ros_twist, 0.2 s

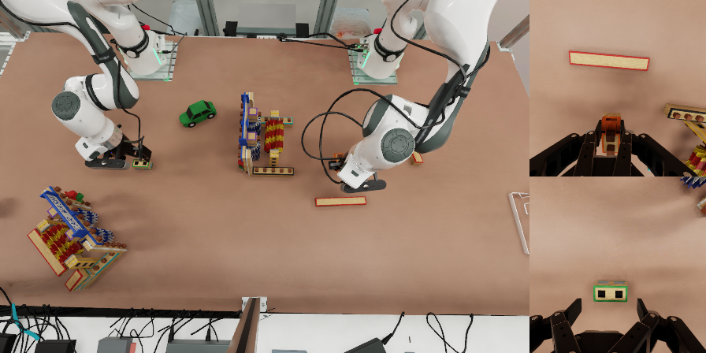R 486 -459 71, 0 0 -100, -2 -100 0, 87. L 527 289 128, -22 -3 -98, 12 -99 0, 32. Camera 839 24 935, -32 0 -95, -1 100 0

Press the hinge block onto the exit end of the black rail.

right_twist: {linear: {x: 0.000, y: 0.000, z: 0.000}, angular: {x: 0.00, y: 0.00, z: 0.00}}
right_gripper: {position: 0.088}
left_twist: {linear: {x: -0.007, y: -0.128, z: -0.002}, angular: {x: -0.01, y: 0.01, z: -0.11}}
left_gripper: {position: 0.000}
